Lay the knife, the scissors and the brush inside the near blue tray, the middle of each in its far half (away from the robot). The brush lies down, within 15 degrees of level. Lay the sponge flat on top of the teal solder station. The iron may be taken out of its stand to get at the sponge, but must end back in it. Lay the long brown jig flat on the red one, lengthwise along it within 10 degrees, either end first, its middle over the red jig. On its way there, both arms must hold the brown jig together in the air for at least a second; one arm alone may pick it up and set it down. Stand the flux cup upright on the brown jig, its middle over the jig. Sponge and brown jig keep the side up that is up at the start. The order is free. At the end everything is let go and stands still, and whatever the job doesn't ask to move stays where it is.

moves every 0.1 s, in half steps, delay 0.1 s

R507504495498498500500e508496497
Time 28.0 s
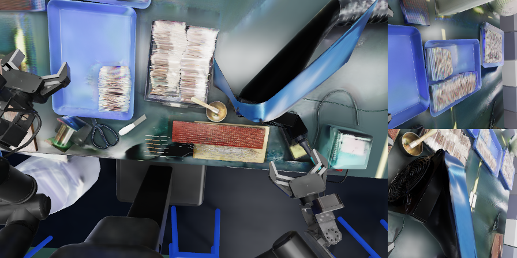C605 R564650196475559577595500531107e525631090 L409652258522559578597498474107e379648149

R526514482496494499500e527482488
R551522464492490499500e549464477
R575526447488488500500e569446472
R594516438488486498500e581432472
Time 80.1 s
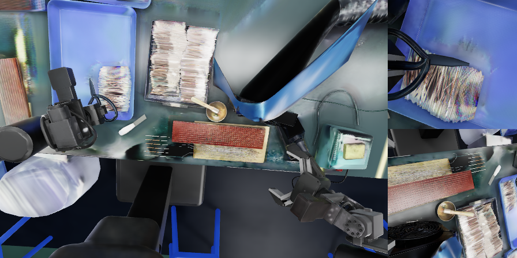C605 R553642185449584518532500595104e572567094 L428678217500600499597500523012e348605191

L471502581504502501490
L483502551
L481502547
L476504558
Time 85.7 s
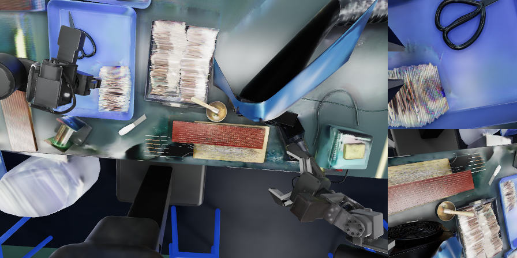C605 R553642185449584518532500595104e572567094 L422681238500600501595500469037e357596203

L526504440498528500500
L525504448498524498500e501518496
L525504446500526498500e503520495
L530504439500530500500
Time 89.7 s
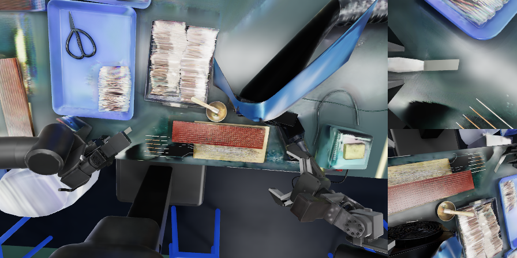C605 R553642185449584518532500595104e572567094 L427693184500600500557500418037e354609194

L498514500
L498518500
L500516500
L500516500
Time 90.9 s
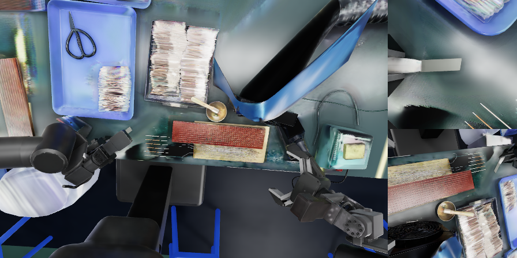C605 R553642185449584518532500595104e572567094 L427698183500600500558500418022e354611193

hold
hold
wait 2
L498456502
L498412502
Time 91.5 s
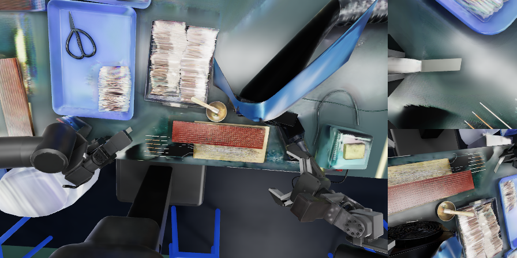C605 R553642185449584518532500595104e572567094 L427697183500600499558499419022e354610193

L506404540504490499490
L506420570504482499490
L504456586504478499490
L502486587504478499490
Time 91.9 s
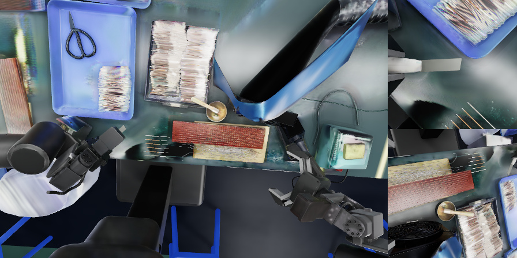C605 R553642185449584518532500595104e572567094 L427681190500600498565499424022e352604195

L502500581502476500490
L505500578502476500490
L505500578502478500490
L505498578502478500490
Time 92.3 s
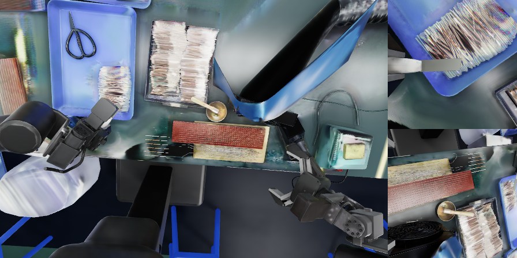C605 R553642185449584518532500595104e572567094 L427681205500600499576499435022e353601198

L506498580502478500490
L506500580502478500490
L505500578502478500490
L505498576502478500490
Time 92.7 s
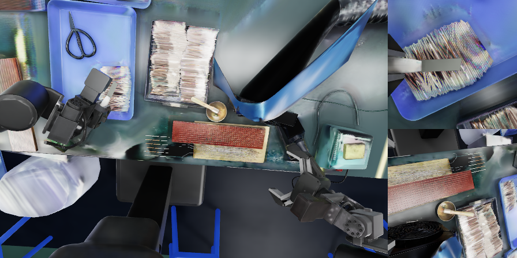C605 R553642185449584518532500595104e572567094 L428682220500600499586499448022e356600201

L507498578502476500490
L507498578502476500490
L505498578500478500490
L505498578500478500490
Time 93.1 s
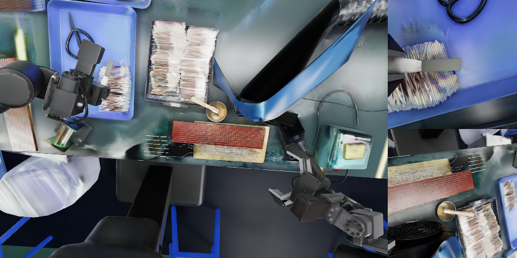C605 R553642185449584518532500595104e572567094 L428683235500600499593500463022e361599204

L505498578502478502490
L507504576502478500490
L507510576502480500490
L504512572500480500490
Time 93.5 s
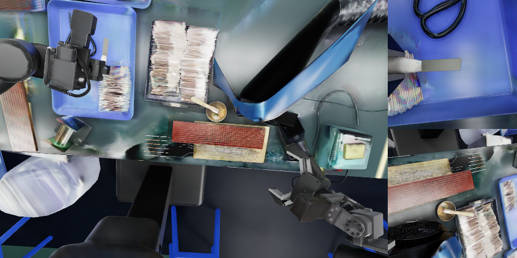C605 R553642185449584518532500595104e572567094 L429685250500600500598500478022e369599208

L504504542500488500490
L502516528
L504526528500496500490
L502528526e539518504
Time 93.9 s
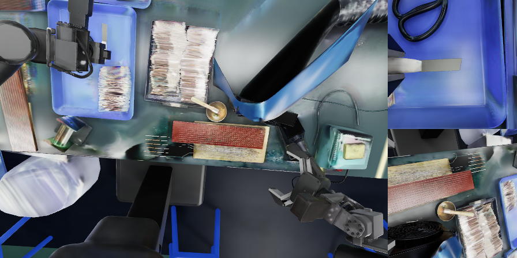C605 R553642185449584518532500595104e572567094 L430688259501600500599499486022e376600210

L502518514e524514501
L507516505
L505516507
L503518506
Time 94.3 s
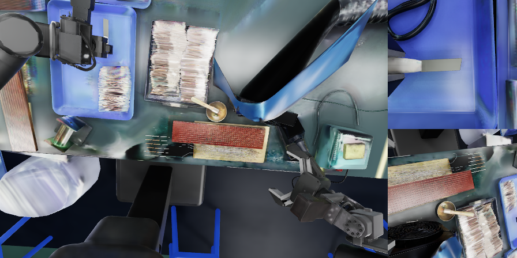C605 R553642185449584518532500595104e572567094 L430692263500600500599500487022e382602211

L503516504
L503514504
L503514504
L503514504
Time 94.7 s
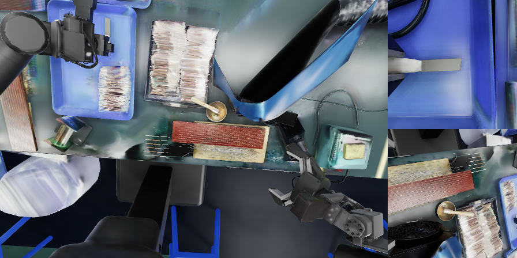C605 R553642185449584518532500595104e572567094 L430695264500600500599500487022e386602211

L502512502
L502506500
hold
hold
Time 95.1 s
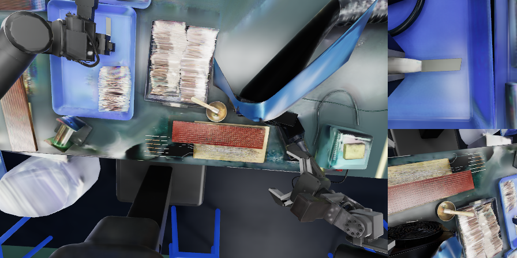C605 R553642185449584518532500595104e572567094 L430697265500600500599500487022e388603212

hold
L502500498500500500515
L502500500500498500515
L500500500500498500512
hold
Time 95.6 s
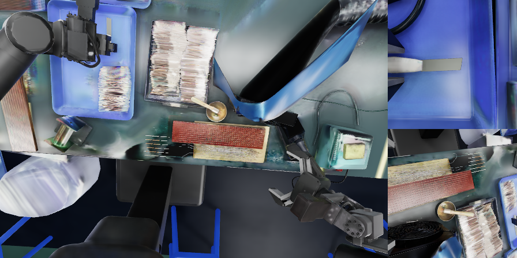C605 R553642185449584518532500595104e572567094 L430697264500600500599500487034e388603211

hold
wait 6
L502452500
L502406498500502500500
L524402497505518493500
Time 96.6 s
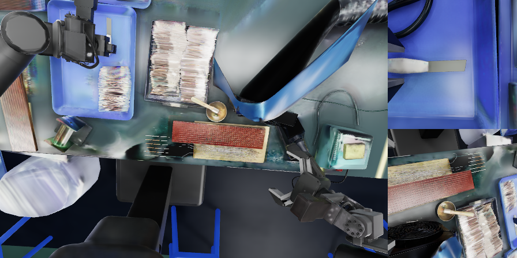C605 R553642185449584518532500595104e572567094 L430692263499600498599501488035e385602212

L540422486507530491500
L551456476505536491495
L549478477505538491495
L551492472505538491500
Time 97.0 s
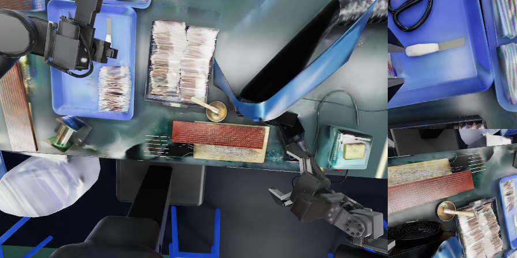C605 R553642185449584518532500595104e572567094 L437680260505600501595496468033e380597212

L553494472507538491500e514508500
L555496472507538491500e516510500
L558500467503538490500
L554500468503538492500
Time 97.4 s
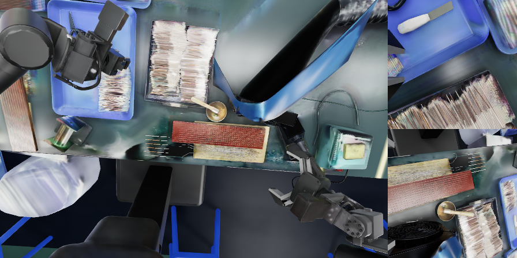C605 R553642185449584518532500595104e572567094 L447679254512599503582492443031e383597213

L552498470505538491500
L554496470505538491500
L552494470505538491500
L550496471505538491500
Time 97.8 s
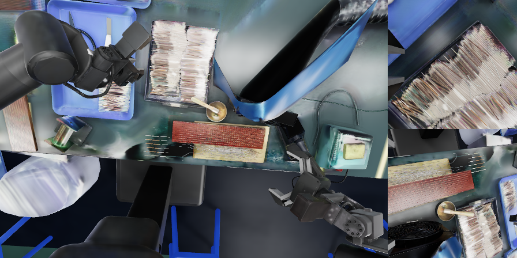C605 R553642185449584518532500595104e572567094 L458679248520598502563489424031e386597213

L548498471505540491500
L550498471507540491500
L550498471507538493500
L550500469505538493500
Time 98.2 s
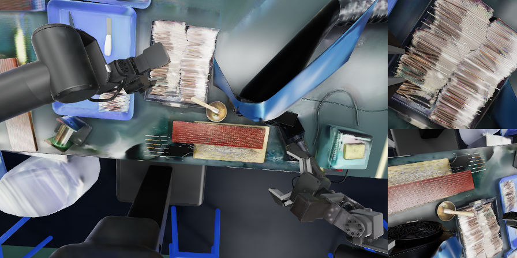C605 R553642185449584518532500595104e572567094 L468679242527596499539488409031e389595214

L550500471505538493500
L546500471505538493500
L546500471505538491500
L546500471507538491500
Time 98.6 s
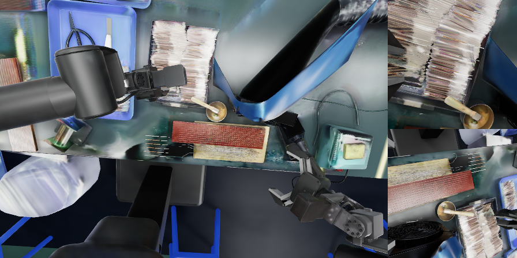C605 R553642185449584518532500595104e572567094 L478679236532595494513489401031e394593215

L546500471507538493500
L546500469505538493500
L546500471505538493500e526504498
L541502474505534493500e524510497
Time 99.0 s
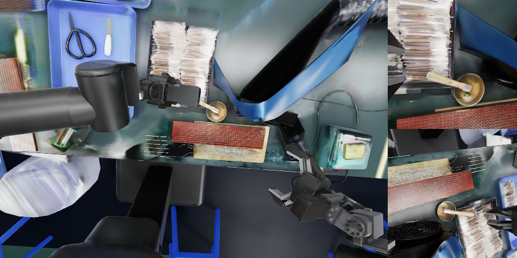C605 R553642185449584518532500595104e572567094 L488679230536593488485494401031e399591216

L538502472503528493500
L527504480503524495500
L515504492502514500500
L512500496502510500500
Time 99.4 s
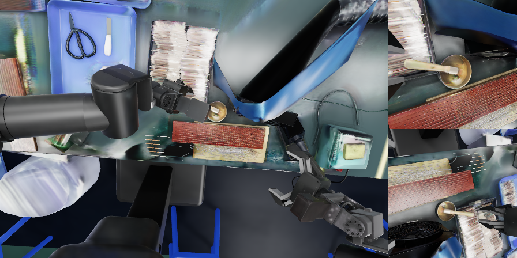C605 R553642185449584518532500595104e572567094 L495679225537591483466496406031e402592215

L514498496504510497500e506512497
L513500494504512497500e505516495
L514502488500510498500
L515502490500510498500
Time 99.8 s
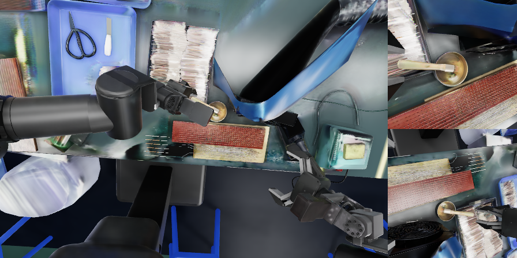C605 R553642185449584518532500595104e572567094 L498679225537591482459499409031e404594215

L513500492502510498500
L511502492502510500500
L505502495e503512495
Le499512496
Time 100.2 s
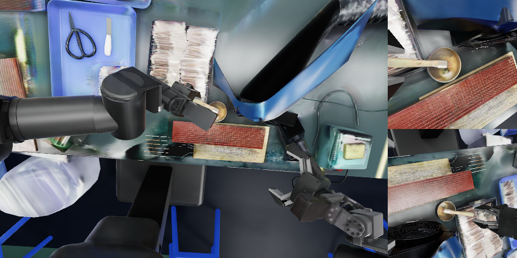C605 R553642185449584518532500595104e572567094 L500679223537591480453500412031e405594215

hold
hold
hold
L506518499
L510530499
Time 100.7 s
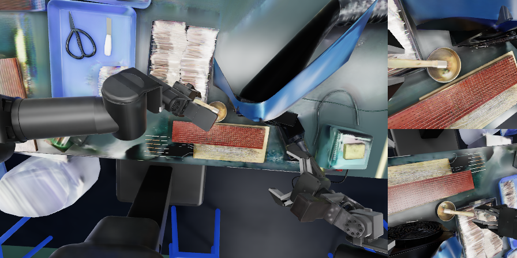C605 R553642185449584518532500595104e572567094 L501679223537591480453500412031e406596214

L511534494
L508528497
L506518497e505526489
L506516497e503526490
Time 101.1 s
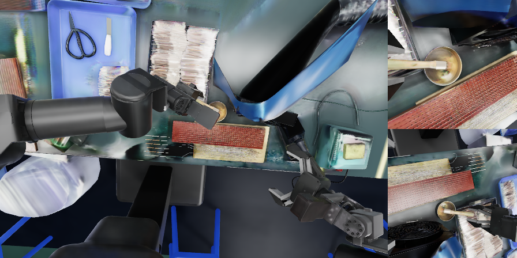C605 R553642185449584518532500595104e572567094 L502685223537591480453500412031e408599213

L509514495
L506514497
L507512495
L505514495
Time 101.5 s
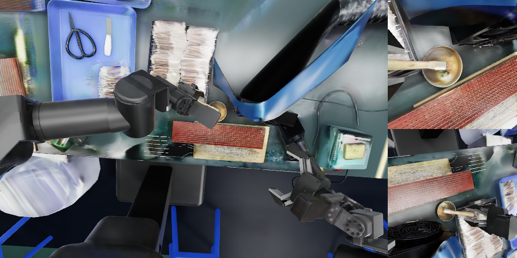C605 R553642185449584518532500595104e572567094 L503687222537591480453500412031e409603211

L506512497e503520492
L502508500500502500469e501518492
L504502497498500498469
L500500502500500500481
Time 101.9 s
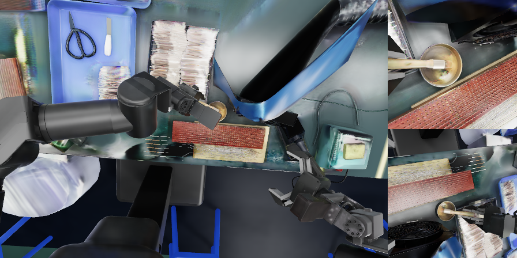C605 R553642185449584518532500595104e572567094 L504689221537591480452500412017e410605210

L500500502500500500486
L500500502500500500486
L500500502500500500486
hold
hold
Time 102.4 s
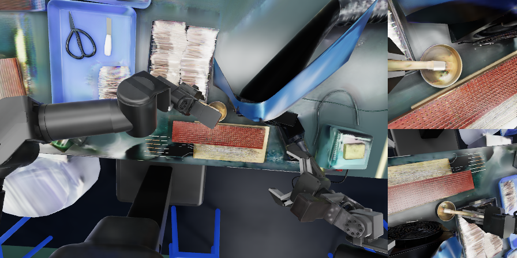C605 R553642185449584518532500595104e572567094 L504689221537591480452500412015e409605210

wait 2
L487458508500494500490
L472416516502488500490
L464426533503476495490
L462460534503468493490
L456490529501464496490
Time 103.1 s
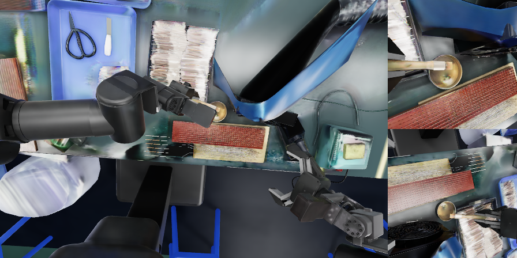C605 R553642185449584518532500595104e572567094 L499678226540590486464501407015e401602212

L461498524501464496490e451542483
L463502522501462496490e456548476
L464504519499462494490
L463502522499462494490
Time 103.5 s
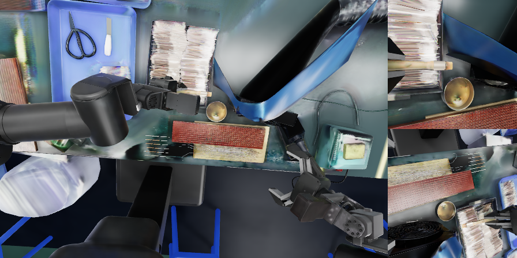C605 R553642185449584518532500595104e572567094 L490677232545589499490504401015e392609209

L459502524499462494490
L461502522499462494490
L461504524501462496490
L463504522499462496490
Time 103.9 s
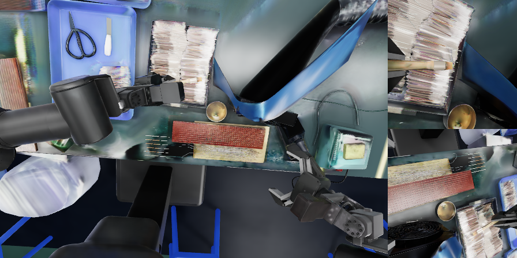C605 R553642185449584518532500595104e572567094 L482678238546588514518506402015e386617203

L463504522499462494490
L461504524501462494490
L459504522499462494490e483532466
L459504522499462494490e486526470
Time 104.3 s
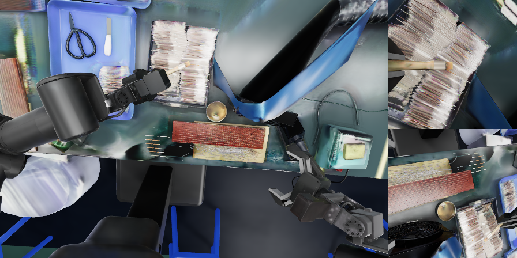C605 R553642185449584518532500595104e572567094 L475678243543586527544506411015e383626195

L456504531501462496490
L457508524499462496490
L461506522499462494490
L463506522499462494490e492520471
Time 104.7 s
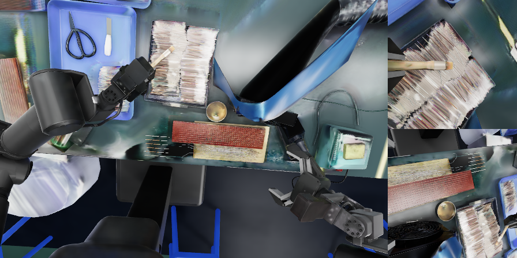C605 R553642185449584518532500595104e572567094 L466679249536584540567506426015e382632188

L463504524501460494490e489514477
L455506527502462498490
L457510522499464496490
L461508524499462494490
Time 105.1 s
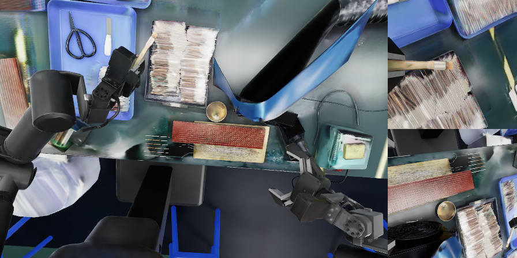C605 R553642185449584518532500595104e572567094 L458679255527582550585504448015e381636183

L461508522499462496490
L459516524501462496490
L457524526501462494490e497510478
L462538520499472496490e490504487
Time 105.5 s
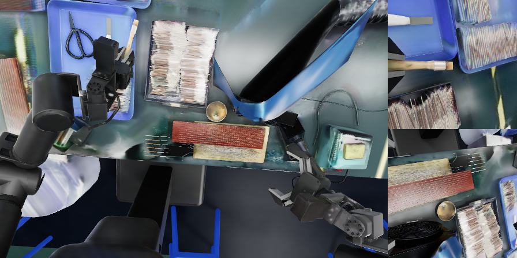C605 R553642185449584518532500595104e572567094 L449681261515581557596501473015e383640177

L470544514500484500490
L477542509498490500490
L486524502498494500490
L490520501
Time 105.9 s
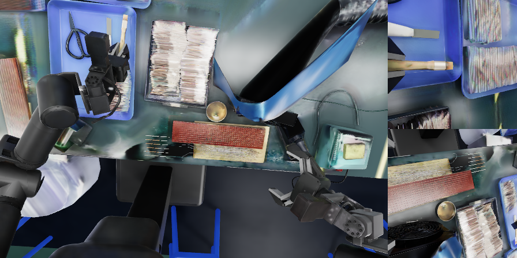C605 R553642185449584518532500595104e572567094 L444688264509581558599499485015e382641175

L494522503
L492524501
L494520501e487494506
L494518501e487494506
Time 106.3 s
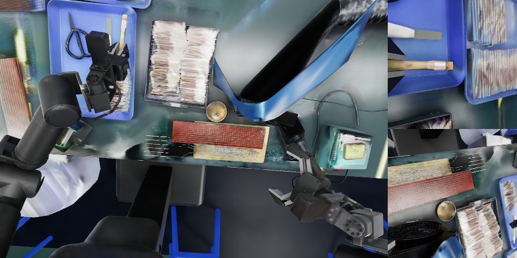C605 R553642185449584518532500595104e572567094 L443692265509581558599499486015e382641175

L494514503
L494512503
L494512503
L496508503
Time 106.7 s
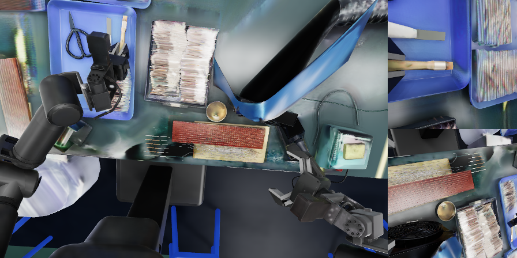C605 R553642185449584518532500595104e572567094 L442695265509581558599499486015e380640175

L498504500
hold
hold
L498500500500500500516
L498500500500500500516
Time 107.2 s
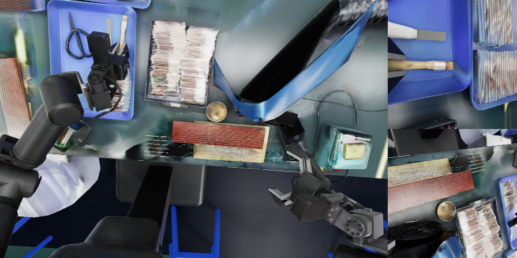C605 R553642185449584518532500595104e572567094 L442695265509581558599499486015e380640175

L498500500500500502514
hold
hold
hold
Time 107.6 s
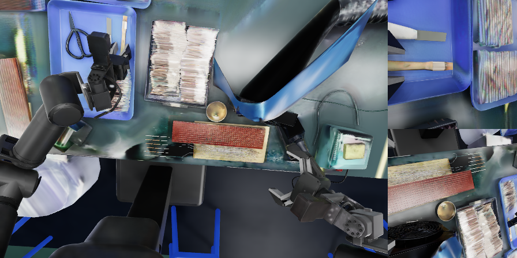C605 R553642185449584518532500595104e572567094 L442696265508581558599500486029e380640176

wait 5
L501454496
L501408490
L482386490
L462396487504498497500
L439436485504496497540
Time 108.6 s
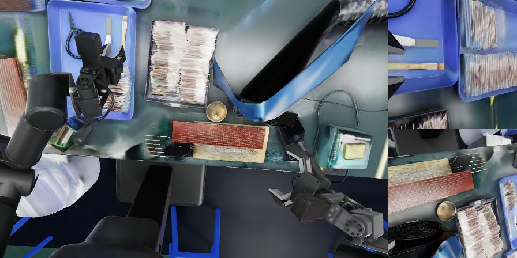C605 R553642185449584518532500595104e572567094 L440679262508581558599500486030e378639176

L432472479502496498540
L426490476500494500540
L455494484502496500540
L453496485502496502533
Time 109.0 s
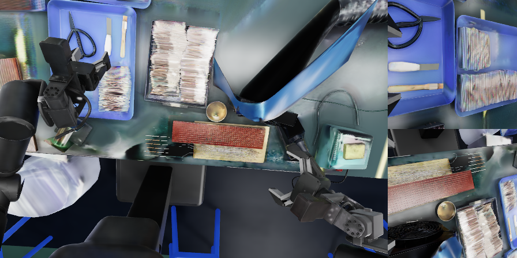C605 R553642185449584518532500595104e572567094 L427672259507580559599500489078e368638171

L442496478500496500520
L426494478500496500506
L453496485e473498469
L453496485502496500500e475498467
